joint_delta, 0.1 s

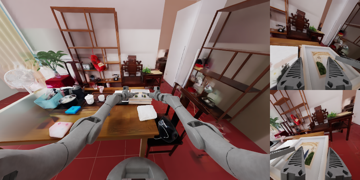R joints -19 -13 -13 -64 32 -32 8, 820 -130 76, 82 35 -44, 23 -92 -31, 110. L joints 15 6 18 -57 -30 30 -6, 822 36 74, 80 -41 -45, -29 -91 31, 110. Base. Camera 45 25 632, 84 0 -54, 0 -100 0

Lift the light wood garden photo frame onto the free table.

R500502500500496500492479 L500498501503505496506480 B500500500
